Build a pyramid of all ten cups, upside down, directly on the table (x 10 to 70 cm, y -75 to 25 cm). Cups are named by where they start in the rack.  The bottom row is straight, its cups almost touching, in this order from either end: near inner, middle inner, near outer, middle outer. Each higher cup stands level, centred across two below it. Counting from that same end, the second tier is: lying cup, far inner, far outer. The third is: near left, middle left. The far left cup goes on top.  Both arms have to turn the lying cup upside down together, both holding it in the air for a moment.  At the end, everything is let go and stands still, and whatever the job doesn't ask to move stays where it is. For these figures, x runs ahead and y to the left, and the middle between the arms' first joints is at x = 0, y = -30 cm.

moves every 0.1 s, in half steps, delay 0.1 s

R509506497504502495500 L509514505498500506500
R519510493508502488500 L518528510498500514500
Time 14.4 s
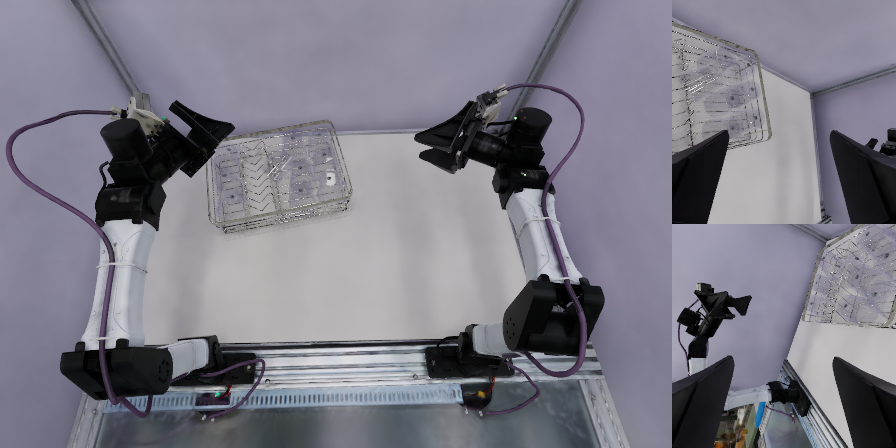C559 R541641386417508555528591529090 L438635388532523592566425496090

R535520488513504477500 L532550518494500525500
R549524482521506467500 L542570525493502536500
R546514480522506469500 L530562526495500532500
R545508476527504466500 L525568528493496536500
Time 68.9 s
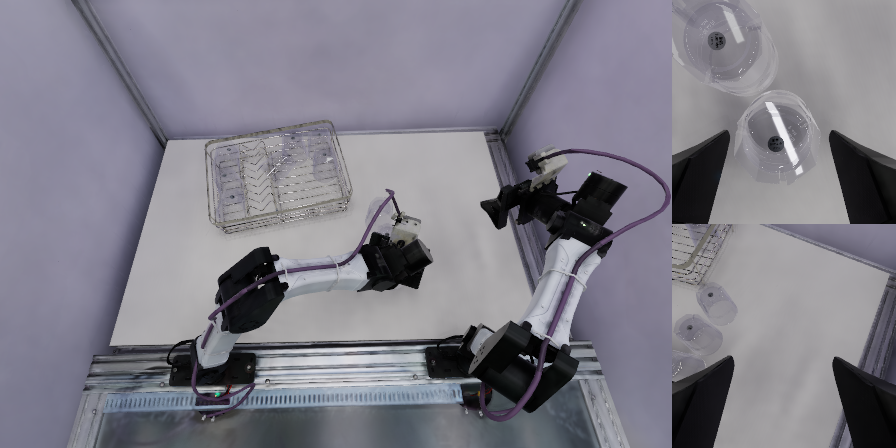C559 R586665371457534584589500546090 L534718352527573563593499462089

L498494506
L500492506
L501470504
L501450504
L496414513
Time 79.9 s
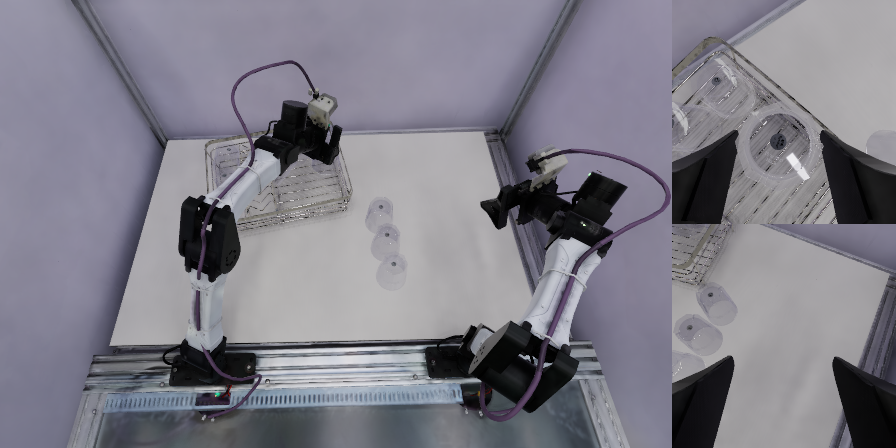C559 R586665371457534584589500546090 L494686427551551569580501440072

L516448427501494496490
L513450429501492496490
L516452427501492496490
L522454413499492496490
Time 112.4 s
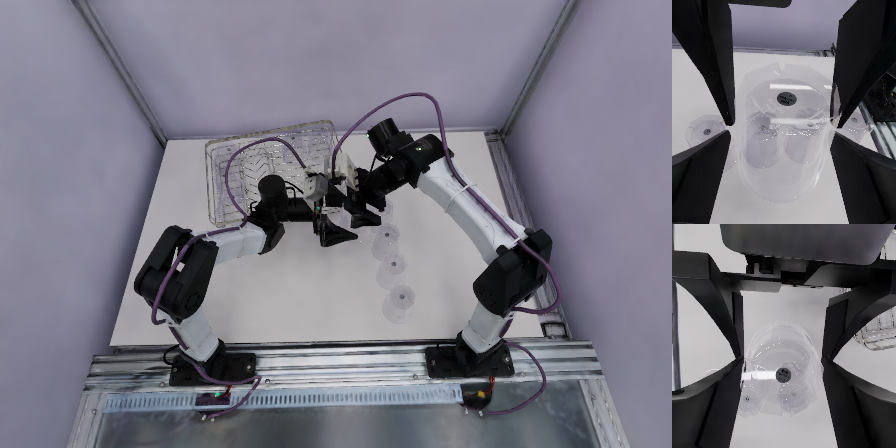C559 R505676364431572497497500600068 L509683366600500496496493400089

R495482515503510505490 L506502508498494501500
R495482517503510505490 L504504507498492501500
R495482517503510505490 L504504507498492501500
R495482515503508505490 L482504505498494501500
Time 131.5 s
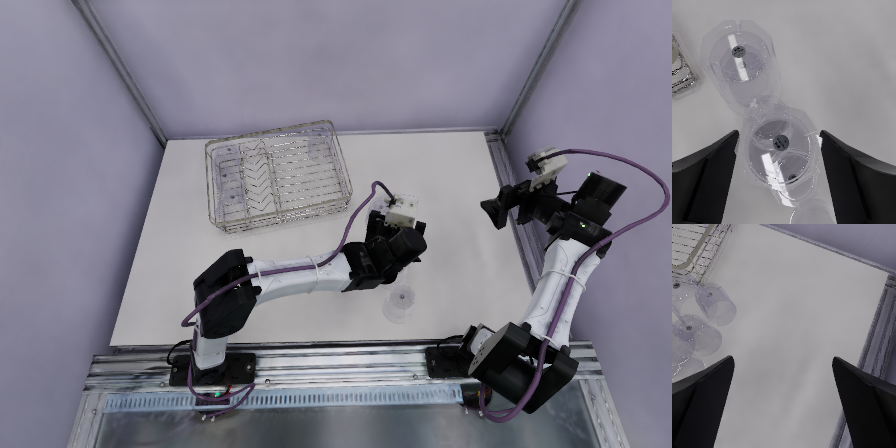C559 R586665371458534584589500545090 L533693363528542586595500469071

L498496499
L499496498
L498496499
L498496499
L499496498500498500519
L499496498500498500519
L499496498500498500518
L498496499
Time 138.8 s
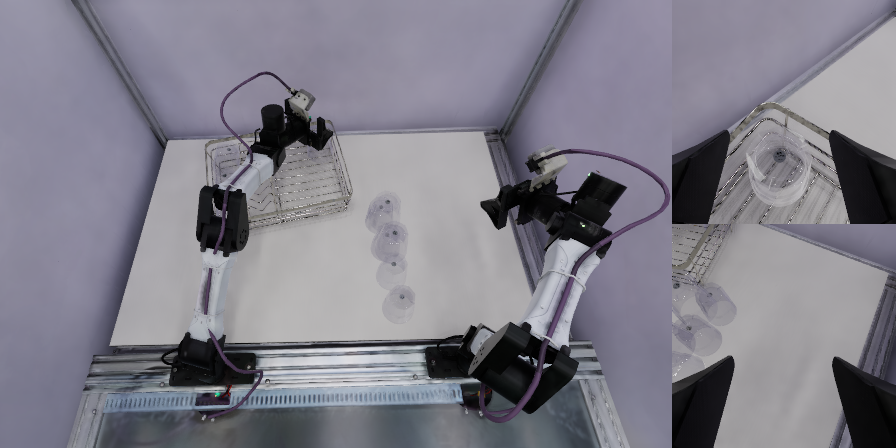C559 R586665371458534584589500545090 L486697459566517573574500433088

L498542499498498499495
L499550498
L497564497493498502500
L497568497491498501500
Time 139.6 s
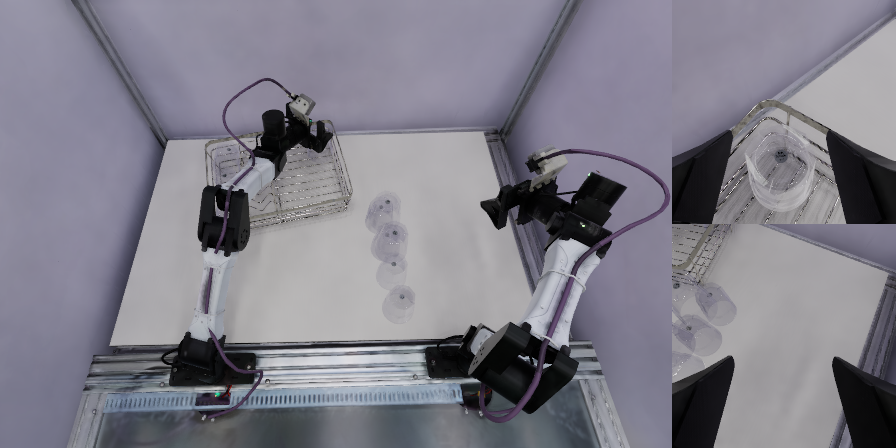C559 R586665371458534584589500545090 L486700460566514574574502433084

L497558495491498501500
L497556495491498501500
L497550495491498501500
L495546494491498501500
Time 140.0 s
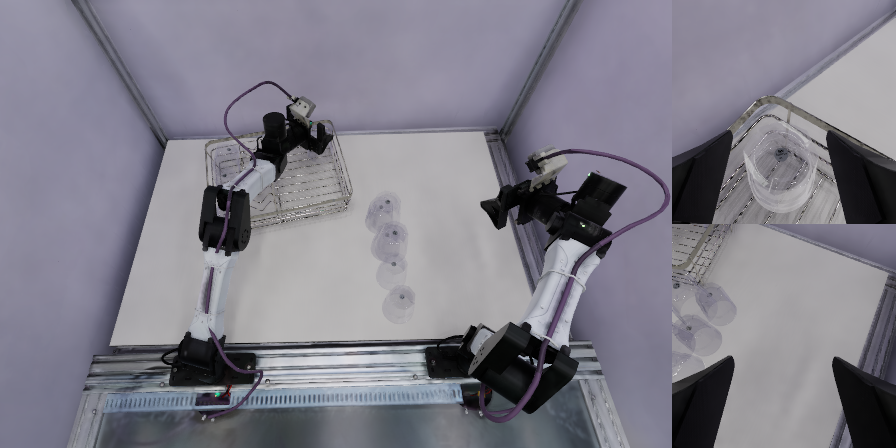C559 R586665371458534584589500545090 L486702460566513574574502433084

L496544493491498501500
L496544493491498501500
L495540494491498501500
L499526498494498500500
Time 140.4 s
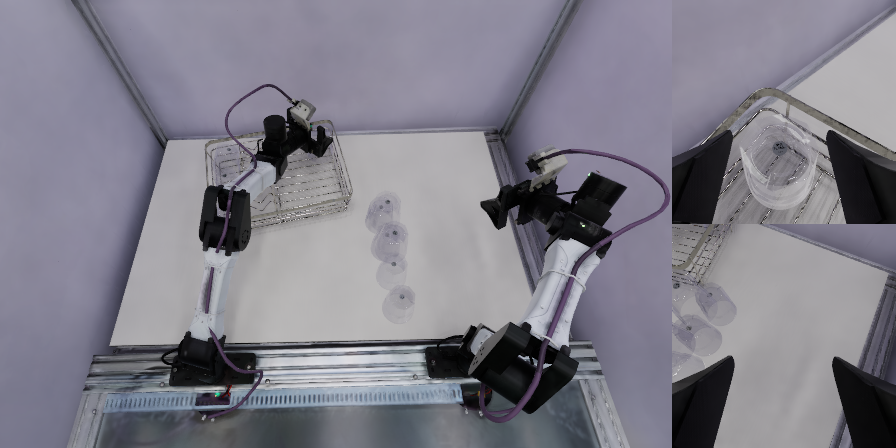C559 R586665371458534584589500545090 L486707459566516573574501433084

L498510499
hold
hold
L500494500
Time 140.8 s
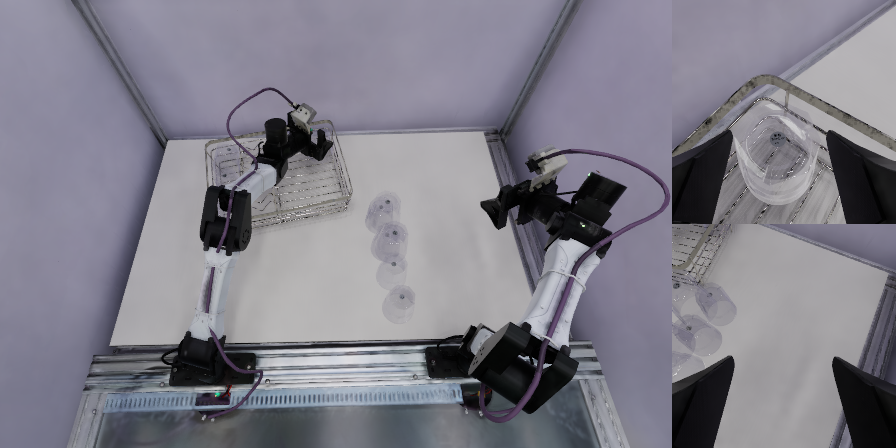C559 R586665371458534584589500545090 L486709459566517573574500433084

L502492501
L502492501
L502494501
L500494500
L500494500
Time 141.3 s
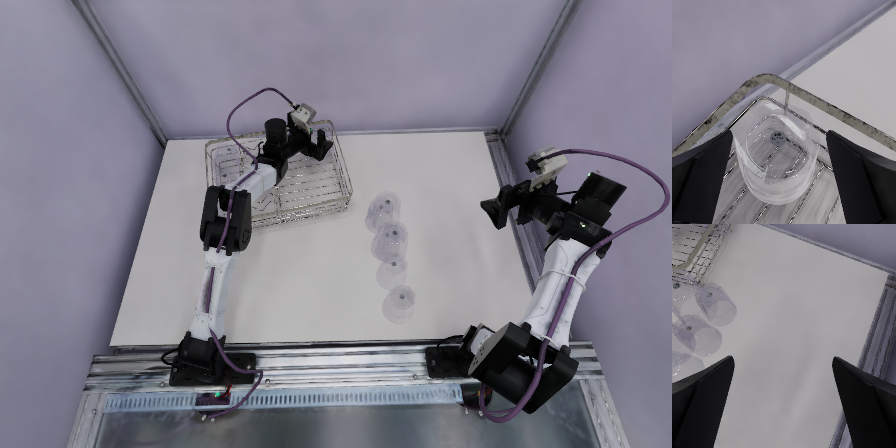C559 R586665371458534584589500545090 L486709459566517573575500433084

L500492500
L500494500
L500494500502500501460
L500494500502500501460
L500494500502500501460
L500494500502500501460
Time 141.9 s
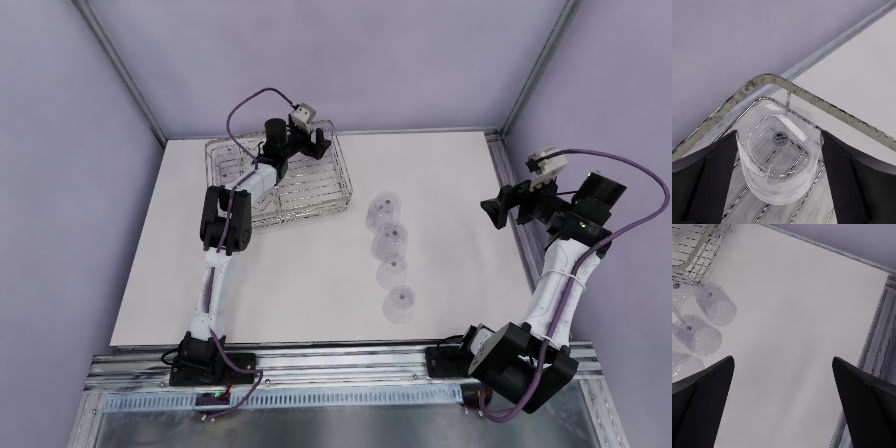C559 R586665371458534584589500545090 L486709459565517574575500434072

L502494501502500501460
L500494500502500501460
L491482495
L480468490
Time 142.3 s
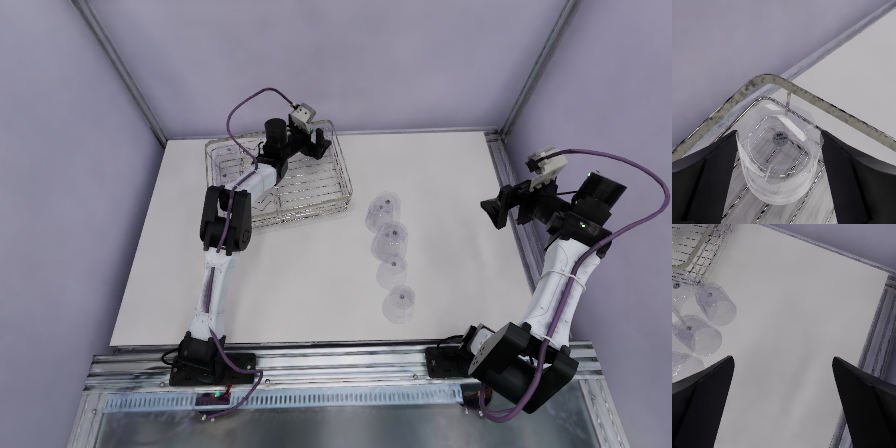C559 R586665371458534584589500545090 L486709459565517574575500434072

L480436490
L480404492
L488368490
L496334486
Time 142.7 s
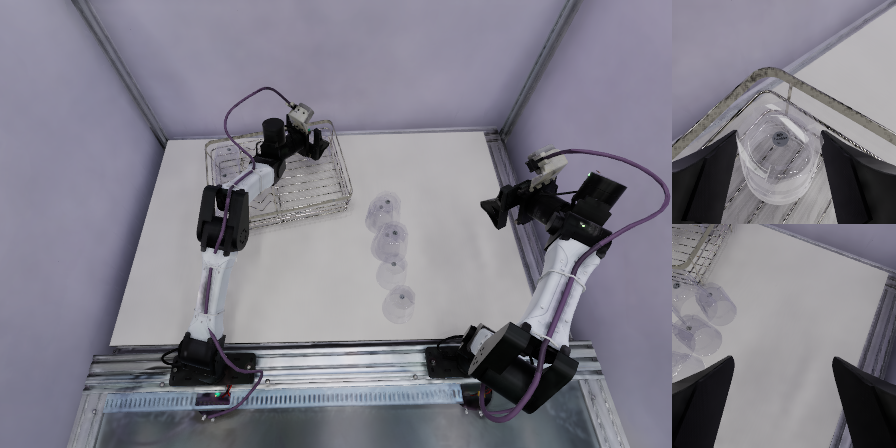C559 R586665371458534584589500545090 L484708457564521574576497435072

L501340490511502499490
L513346471513500498490
L526372449513500498490
L534398429507498498490
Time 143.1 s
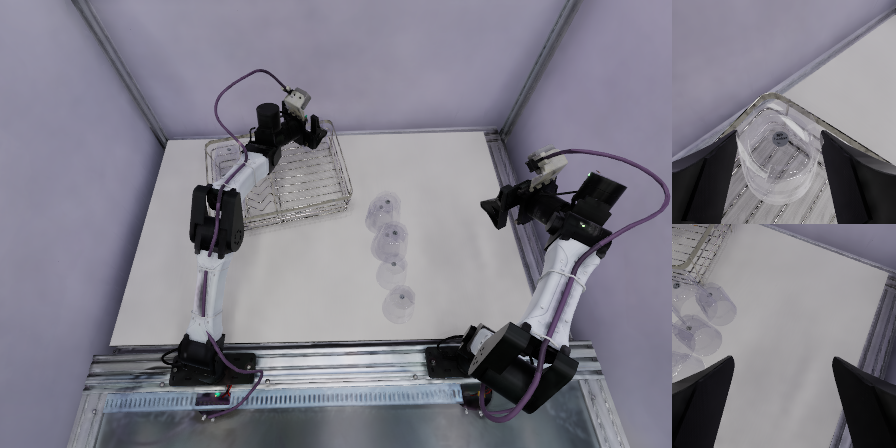C559 R586665371458534584589500545090 L482692455563520575576499436072

L544410417507498498490
L553410416509498497490
L552406418510496495490
L535412446512496495490
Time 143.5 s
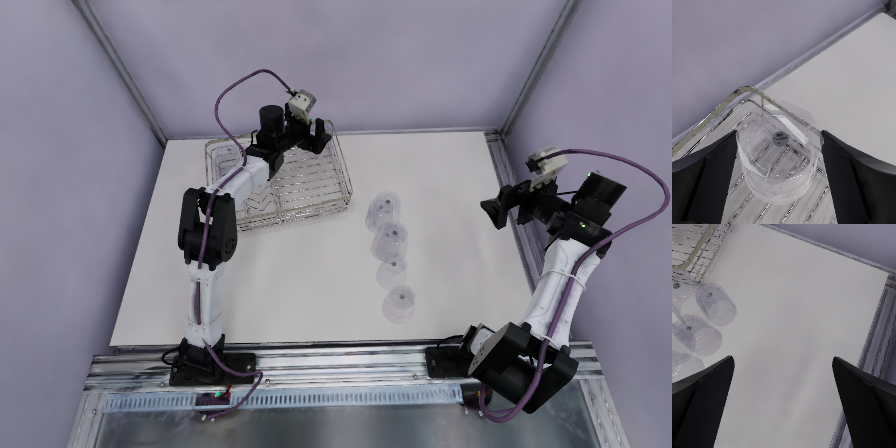C559 R586665371458534584589500545090 L489687442563523574577498436072

L528408448512494493490
L528412444512494493490
L533420426510492495490
L530424444510494495490
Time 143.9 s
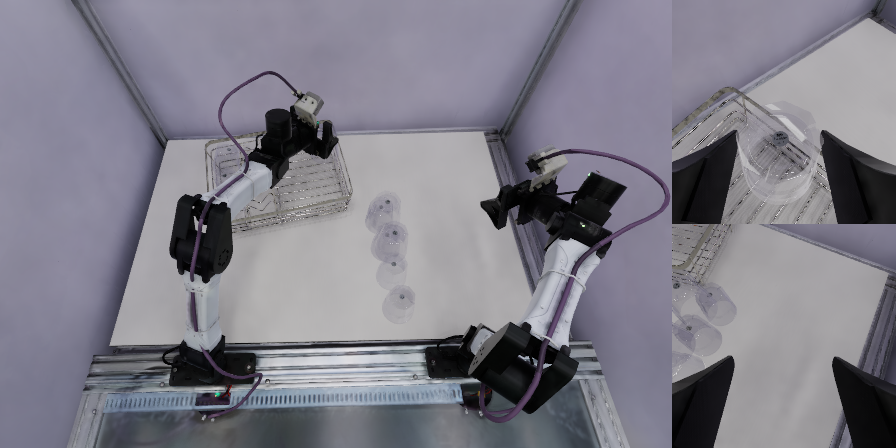C559 R586665371458534584589500545090 L492681433560523576579499438072

L537418440512496493490
L534420437511496493490
L532430422508494494490
L524436441508494494490
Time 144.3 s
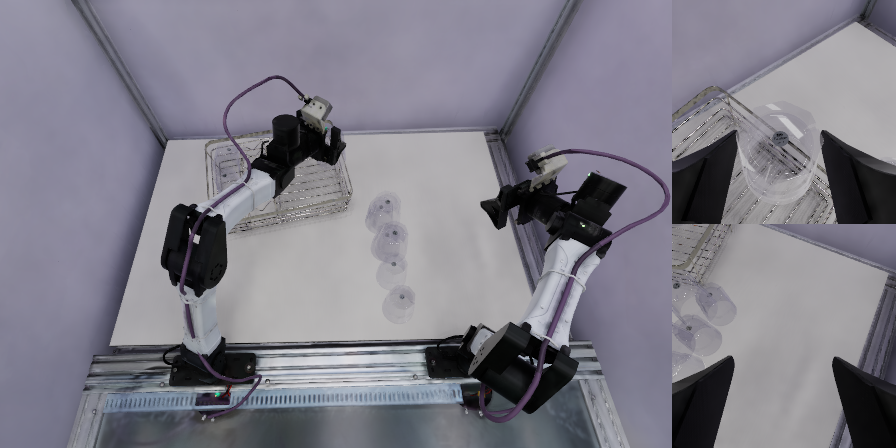C559 R586665371458534584589500545090 L497676424560522577579500439072

L528436435508494494490
L527442431506494494490
L527454418504492495490
L522456434504494495490
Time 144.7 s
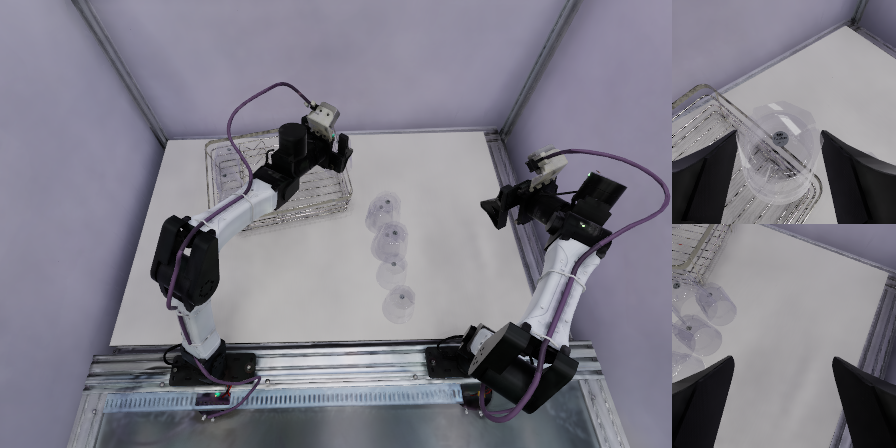C559 R586665371458534584589500545090 L501671413558521578580500440072

L523456432504494493490
L519462431504492493490
L519472416504492495490
L517468436504492495490
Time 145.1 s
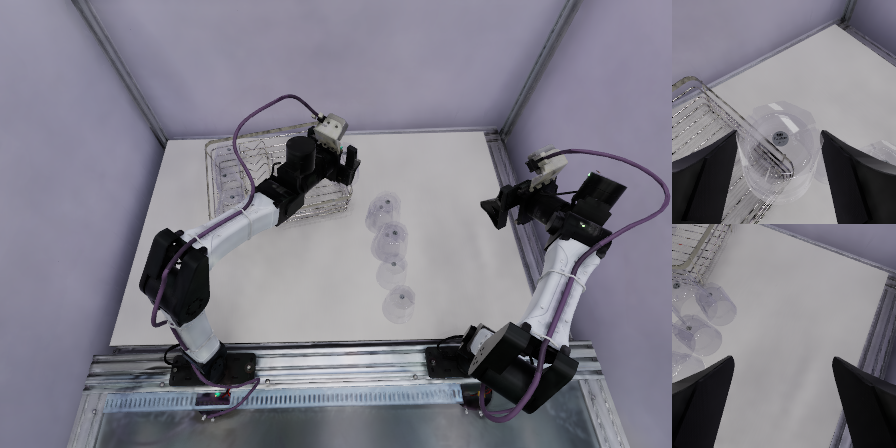C559 R586665371458534584589500545090 L505670402557521579581500442072

L523462432506494494490
L518462432506492494490
L519474418504490495490
L513472437504492493490
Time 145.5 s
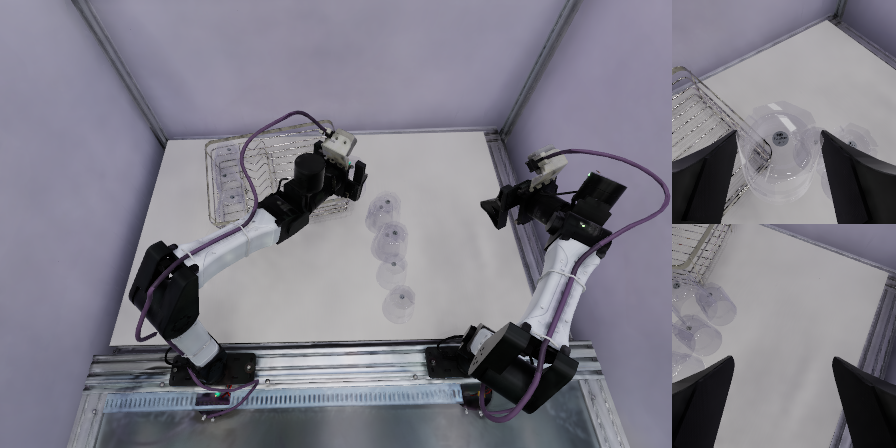C559 R586665371458534584589500545090 L509669391556521580582501443072

L518470434504492493490
L513474435502490492490
L515478423502488494490
L513478435502492494490
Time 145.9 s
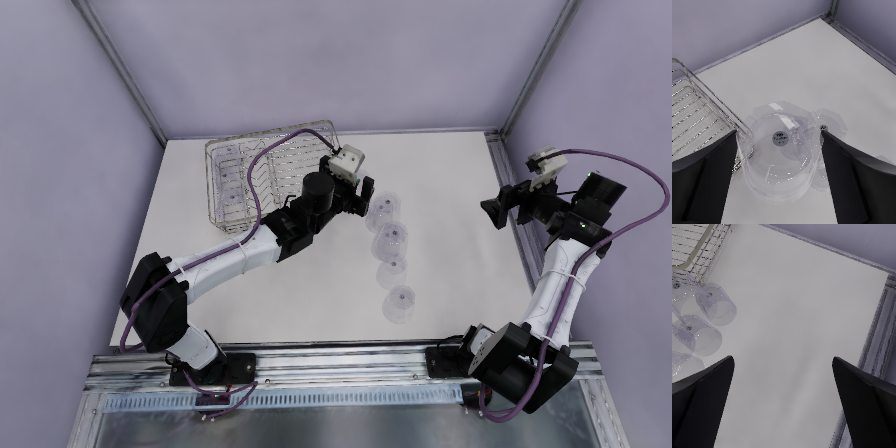C559 R586665371458534584589500545090 L512668380555520581583501444072

L515476431502492494490
L510480434502490494490
L511486422501488496490
L509488436501492498490
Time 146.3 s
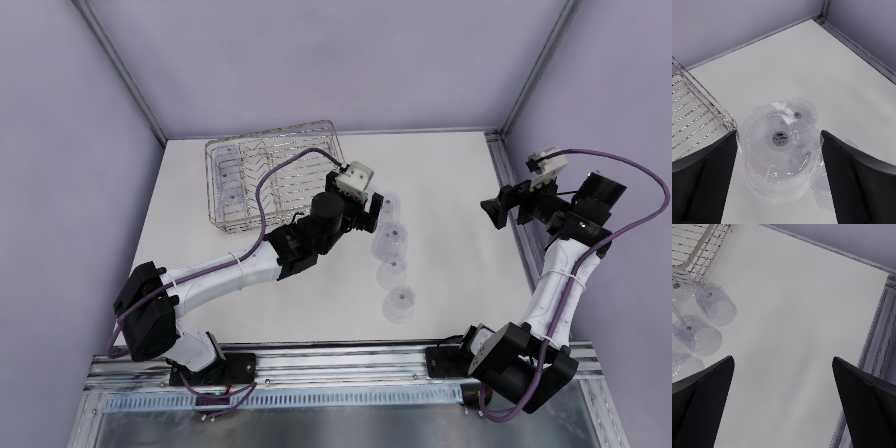C559 R586665371458534584589500545090 L516666369554518582584501445072

L510488434499492498490
L507488435499488498490
L509490423499486498490
L508492433499490498490
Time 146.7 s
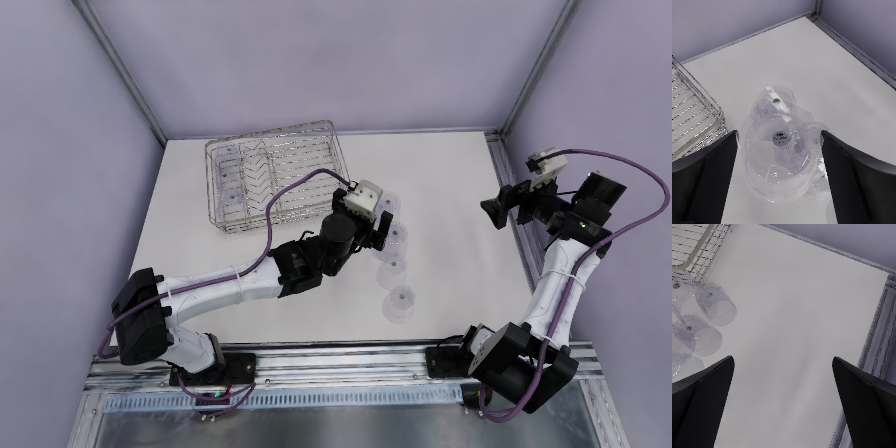C559 R586665371458534584589500545090 L520665358553518583584501446072

L508492433499490498490
L505492437499486498490
L508492425499486498490
L508492438501490498490
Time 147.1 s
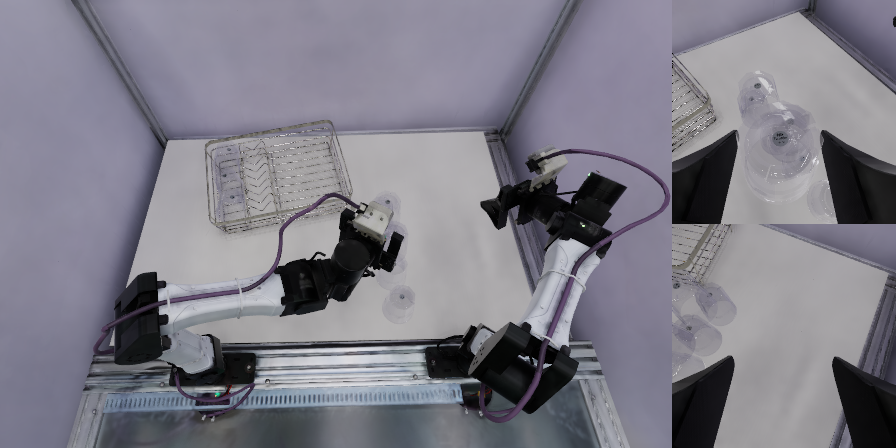C559 R586665371458534584589500545090 L523666346551518584585501448072

L518504447501488498490
L525520459501486498490
L537534455501484498490
L548550465499488498490
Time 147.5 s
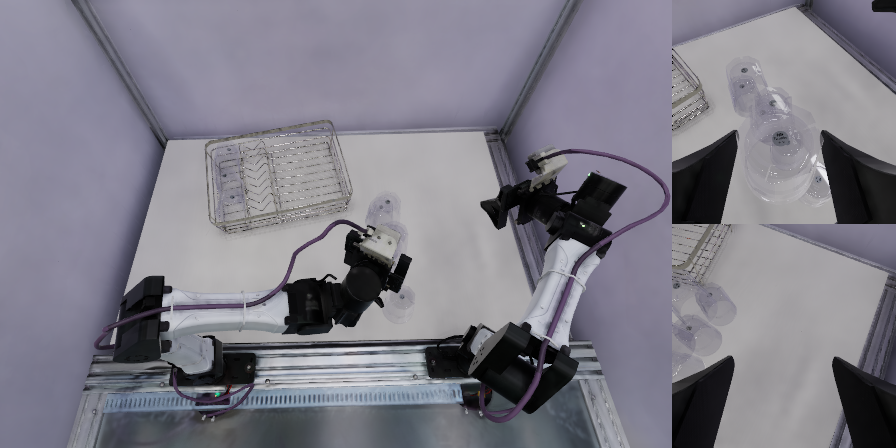C559 R586665371458534584589500545090 L525669339549519585586501449072

L549546484500490492490
L539536508502488488490
L535524515502488486490
L526514512502490488490
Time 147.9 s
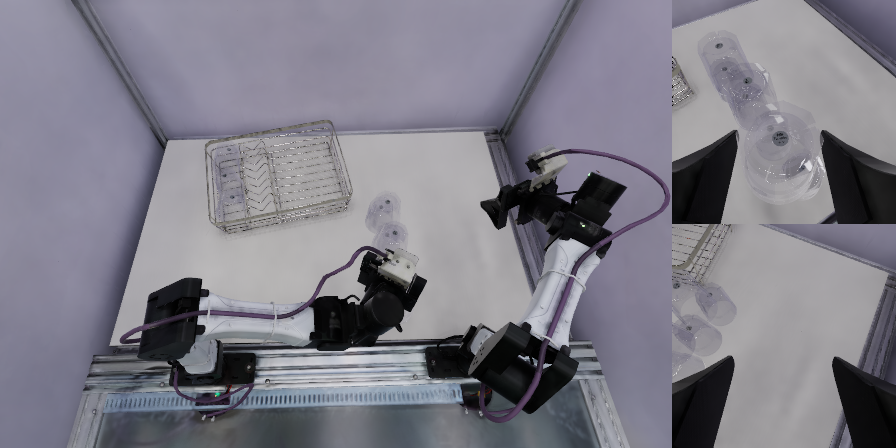C559 R586665371458534584589500545090 L532679334548520586587503451072

L521514513500492492490
L517512513500494494490
L516514515502494494490
L514514517501494496490
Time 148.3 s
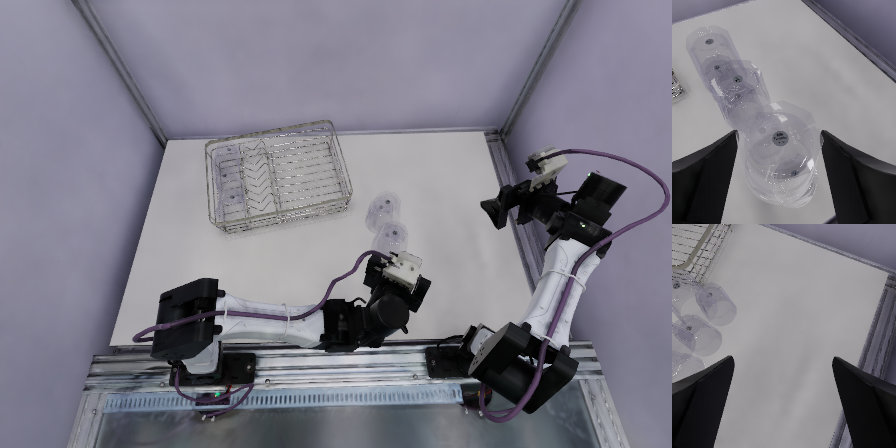C559 R586665371458534584589500545090 L534682335548519586587501452072

L514516517501494496490
L510516516501494498490
L510516514501494498490
L510516514
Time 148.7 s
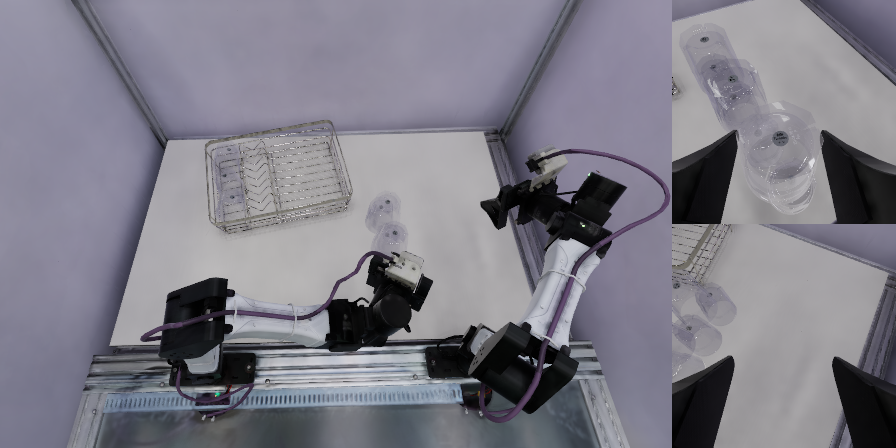C559 R586665371458534584589500545090 L536684336547518586588500452072

L507512511
L505508512
L503502509
L503502509
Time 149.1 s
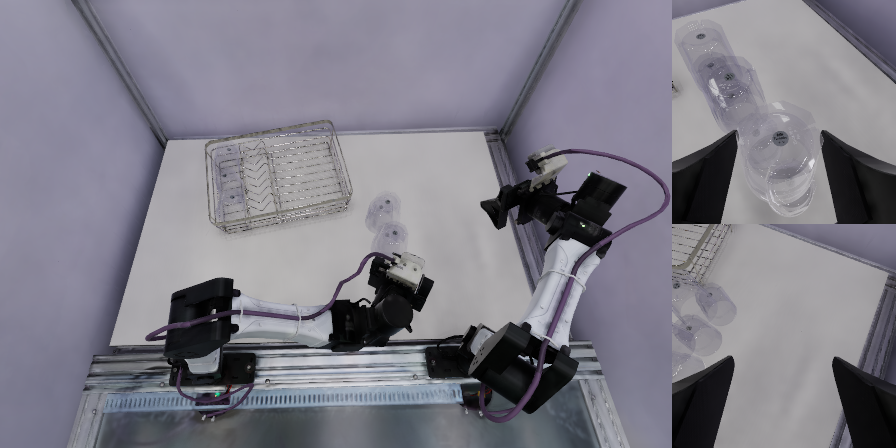C559 R586665371458534584589500545090 L537686336547518587588499452072

L503502509
L501502509
L501502509
L502498507
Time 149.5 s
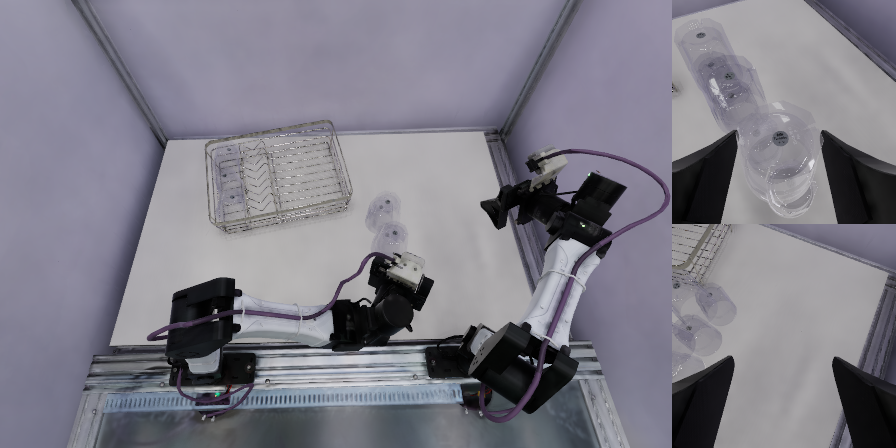C559 R586665371458534584589500545090 L536687337546518587588500453072

L503492503
L504490501
L504488501
L502492499
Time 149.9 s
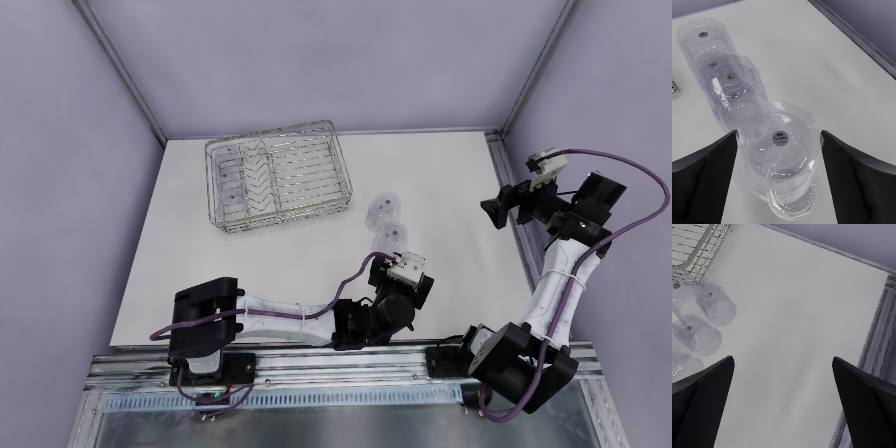C559 R586665371458534584589500545090 L537686338545518588589500454072

hold
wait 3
L498510508
L497516516
L496522522
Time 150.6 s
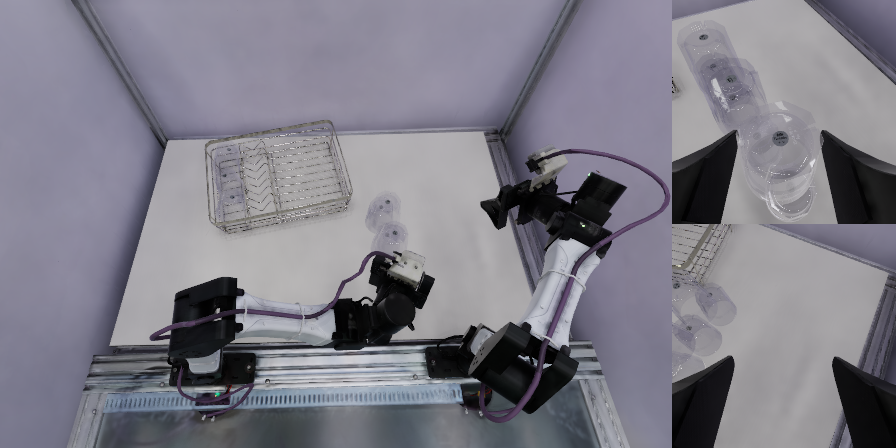C559 R586665371458534584589500545090 L537686338545517588589498455072

L494530521
L497538511500504506490
L497546503500506508490
L496550499499508510490
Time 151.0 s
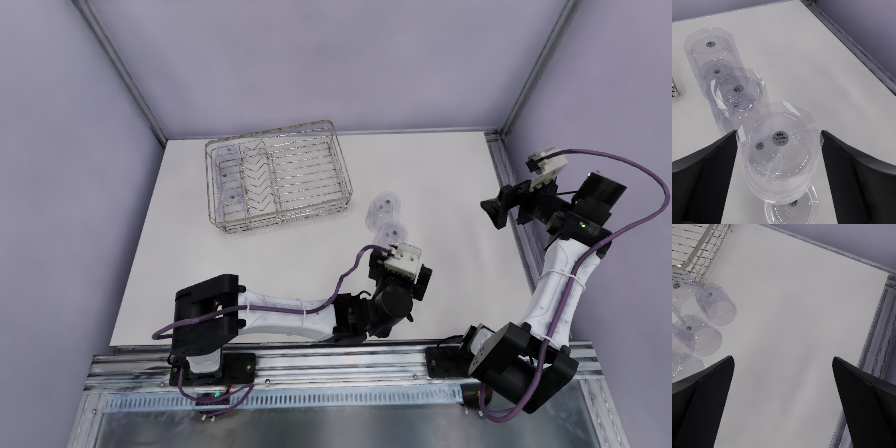C559 R586665371458534584589500545090 L537686342543515589590495457072

L496552499499508510490
L496550501499506510490
L496542501499506510490
L494536498501506511490
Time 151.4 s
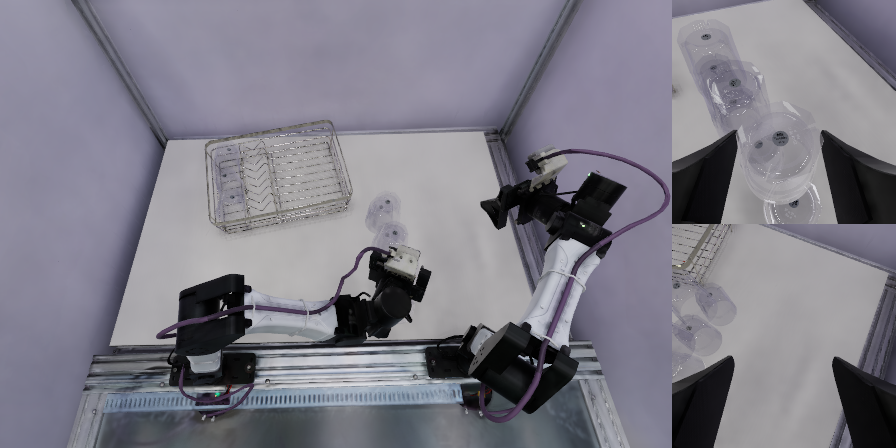C559 R586665371458534584589500545090 L537689342544516589590495457072

L492532498501506511490
L492530498501506511490
L493530496499506510490
L493532496499506510490
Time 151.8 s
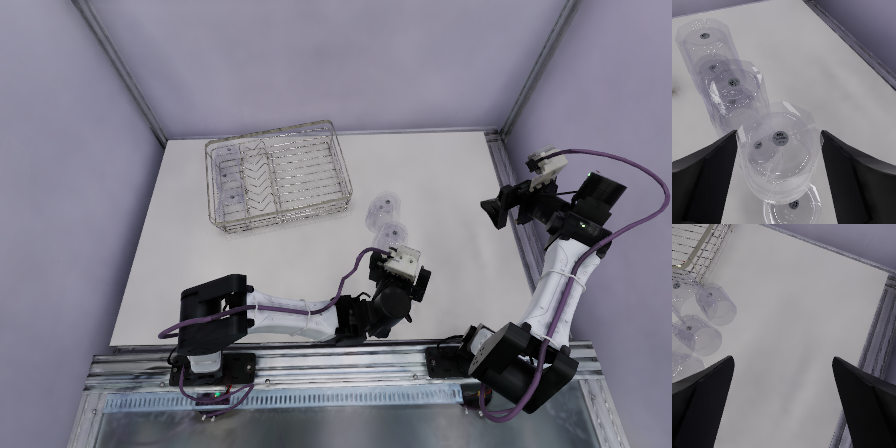C559 R586665371458534584589500545090 L537689342544515588590495456072

L492528498499504510490
L496518499500504506490
L500508500
hold
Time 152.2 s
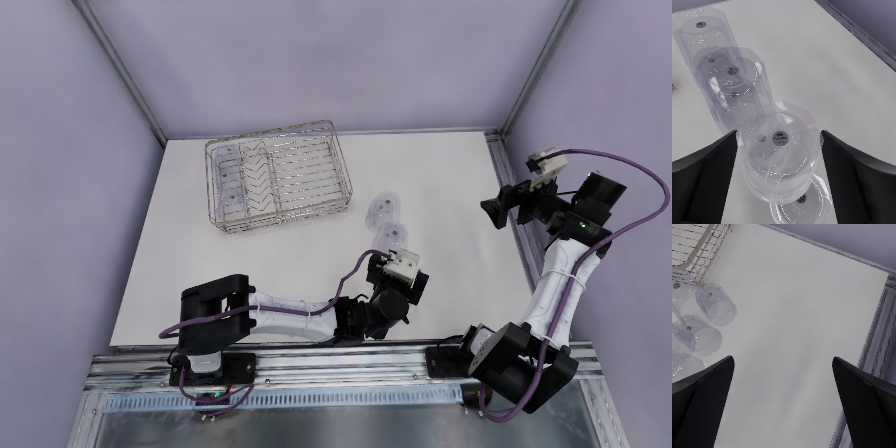C559 R586665371458534584589500545090 L536693342545517588589499454072

hold
hold
L500500500500498500518
L500500500500498500518
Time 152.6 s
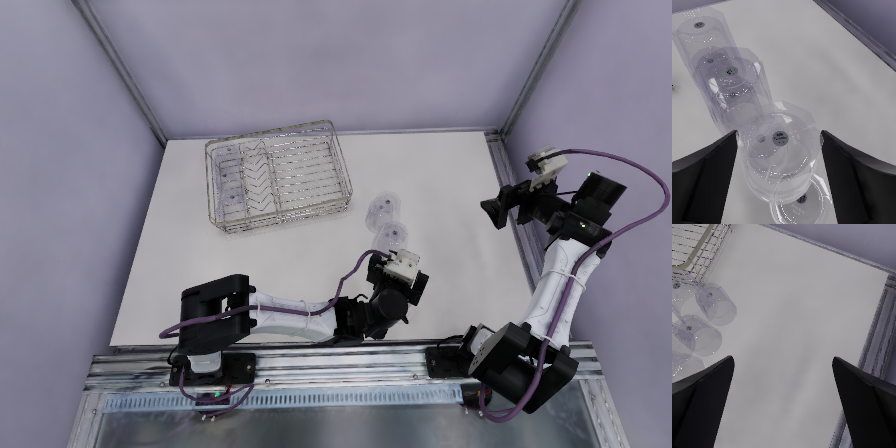C559 R586665371458534584589500545090 L536693342546517587589499454072

L500500500500498500517
hold
hold
hold
